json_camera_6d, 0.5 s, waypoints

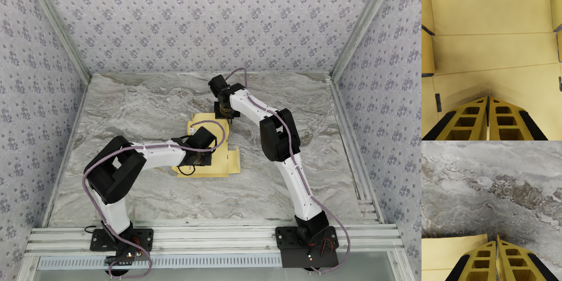R 68 -108 1148, 4 17 99, 100 -1 -4, 0. L -31 66 1043, 20 11 97, 98 0 -21, 0. Camera 942, 0 -52 -86
{"right": {"position": [0.068, -0.108, 1.148], "rotation": [-0.005, -0.986, 0.168, 0.999, -0.011, -0.036], "gripper": 0.000}, "left": {"position": [-0.031, 0.066, 1.043], "rotation": [0.020, -0.994, 0.103, 0.979, -0.002, -0.206], "gripper": 0.000}}

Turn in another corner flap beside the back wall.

{"right": {"position": [0.069, -0.105, 1.143], "rotation": [-0.017, -0.983, 0.180, 0.998, -0.029, -0.064], "gripper": 0.028}, "left": {"position": [-0.032, 0.068, 1.044], "rotation": [0.021, -0.992, 0.121, 0.980, -0.004, -0.201], "gripper": 0.000}}
